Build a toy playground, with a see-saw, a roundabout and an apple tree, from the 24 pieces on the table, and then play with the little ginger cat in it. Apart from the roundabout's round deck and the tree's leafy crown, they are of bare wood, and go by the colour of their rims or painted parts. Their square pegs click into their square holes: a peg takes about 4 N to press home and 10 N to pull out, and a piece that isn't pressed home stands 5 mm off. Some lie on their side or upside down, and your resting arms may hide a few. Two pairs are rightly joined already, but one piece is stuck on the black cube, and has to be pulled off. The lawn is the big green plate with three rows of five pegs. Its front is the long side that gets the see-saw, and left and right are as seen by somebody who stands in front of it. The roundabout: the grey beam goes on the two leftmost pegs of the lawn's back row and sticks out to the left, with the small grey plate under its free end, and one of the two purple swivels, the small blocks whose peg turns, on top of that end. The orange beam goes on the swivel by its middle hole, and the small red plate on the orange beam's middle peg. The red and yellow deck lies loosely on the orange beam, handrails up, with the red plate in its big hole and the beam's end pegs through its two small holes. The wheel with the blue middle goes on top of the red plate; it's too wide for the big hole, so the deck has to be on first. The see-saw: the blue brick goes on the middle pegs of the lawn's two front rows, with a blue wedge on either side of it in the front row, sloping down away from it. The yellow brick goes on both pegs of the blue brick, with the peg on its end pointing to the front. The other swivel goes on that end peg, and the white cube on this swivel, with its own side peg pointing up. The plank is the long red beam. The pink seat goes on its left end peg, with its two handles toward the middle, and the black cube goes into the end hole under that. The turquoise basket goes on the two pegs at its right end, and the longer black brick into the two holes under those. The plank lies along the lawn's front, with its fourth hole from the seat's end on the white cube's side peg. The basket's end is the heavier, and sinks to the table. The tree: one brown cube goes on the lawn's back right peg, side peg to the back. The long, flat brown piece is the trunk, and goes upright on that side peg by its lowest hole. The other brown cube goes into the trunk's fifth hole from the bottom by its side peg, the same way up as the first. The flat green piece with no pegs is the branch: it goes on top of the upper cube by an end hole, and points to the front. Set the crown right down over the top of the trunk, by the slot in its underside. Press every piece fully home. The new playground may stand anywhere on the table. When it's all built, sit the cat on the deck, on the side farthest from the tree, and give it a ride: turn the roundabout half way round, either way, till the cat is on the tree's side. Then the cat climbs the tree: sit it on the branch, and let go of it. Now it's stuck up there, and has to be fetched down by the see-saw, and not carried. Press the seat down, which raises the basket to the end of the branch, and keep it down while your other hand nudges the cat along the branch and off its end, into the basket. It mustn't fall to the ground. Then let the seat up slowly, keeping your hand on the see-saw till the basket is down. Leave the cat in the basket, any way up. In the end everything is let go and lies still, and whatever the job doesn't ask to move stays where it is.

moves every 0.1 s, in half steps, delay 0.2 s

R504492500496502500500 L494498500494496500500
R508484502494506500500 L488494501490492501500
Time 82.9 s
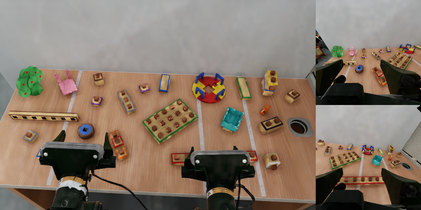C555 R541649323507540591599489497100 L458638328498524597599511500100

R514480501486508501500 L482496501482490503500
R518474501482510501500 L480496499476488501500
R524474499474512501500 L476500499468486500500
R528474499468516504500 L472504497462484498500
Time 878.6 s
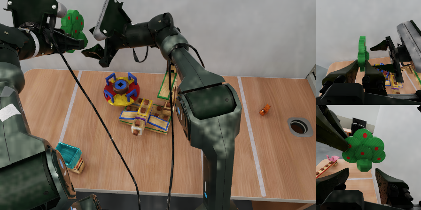C555 R454614388409536523517481597067 L445602378517557581598497481016

R480510507
R482508505
R482508505
R488508505
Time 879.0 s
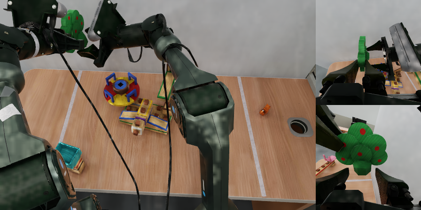C555 R450616390409536523517480597067 L445602378517557581598497481016

R488508503
R488508503
R488506503
R492506502
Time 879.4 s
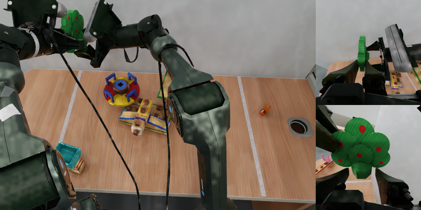C555 R448617390409536523516479596067 L445602378517557581598497481016

R496504500
R500504500500502498460
R502502500500500498460
R502502500500500498460
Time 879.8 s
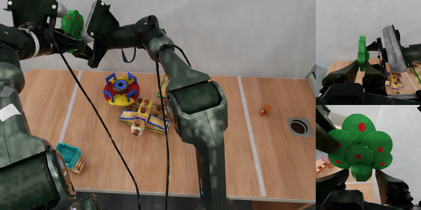C555 R447617391410536523517479596054 L445602378517557581598497481016

R502502500500500498460
R502502500500500498460
R502502500500500500460
hold
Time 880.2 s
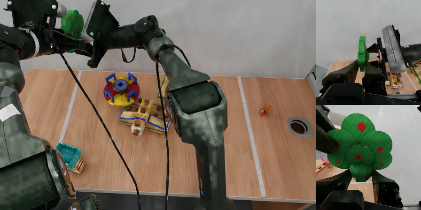C555 R447617391410536523517479596046 L445602378517556581598497481016

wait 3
L500500500500500500524
L500500500500500500524
L500500500500500500518
L500504500
L500506500
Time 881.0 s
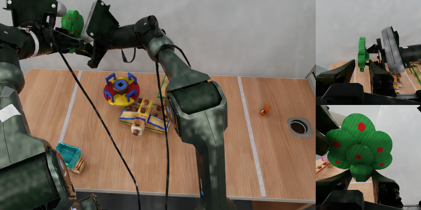C555 R447618391410536523517480596046 L445601378517556581598497481038

L500506500
L500506500
L500506500
L500504500
L497492482
L492482464
L491474452
L495470448
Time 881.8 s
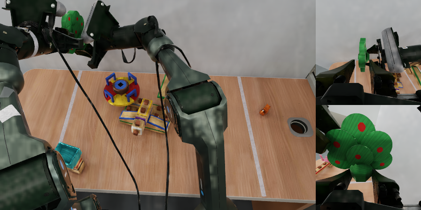C555 R447618391410536523517479596046 L444600376516556582598497482038

R498486496496500498490 L502478466
R498472492492498496490 L505488482
R501468488485500491490 L506494492
R505468482481502487490 L504498496
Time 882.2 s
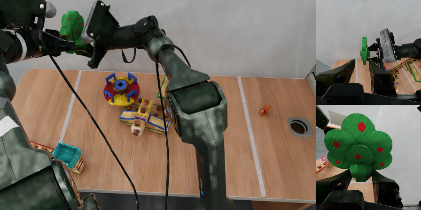C555 R447617391410537523517481597046 L443597370516556581598497482038

R513484477475510479490 L504498496
R521494477473516475490 L504496496
R531498478473522473490 L504496498
R537500480475526473490 L504496498
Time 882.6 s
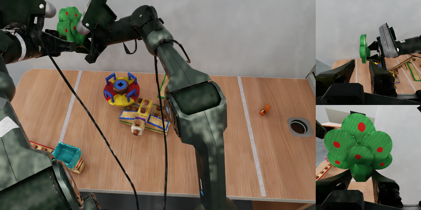C555 R449616388415549521519492598046 L443597370517556581598497482038

R543502486477532473490
R545504488479536475490
R550504489481538475490
R554506491483540477490
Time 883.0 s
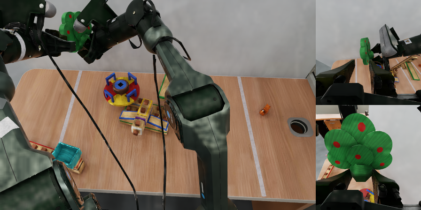C555 R455617385427564524534503594046 L444596370517556581598497481038

R560508493485542477490
R562508495487544479490
R564504497491546478490
R566502499493546480490
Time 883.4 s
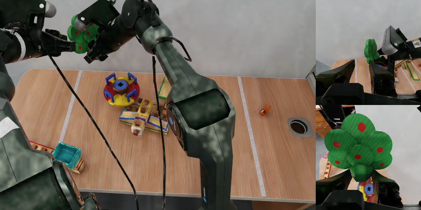C555 R463619383443576531554506584046 L444596370517556581598497481038

R570498500497548482490
R572494500499548484490
R572490502503550486490
R572486502507550486490
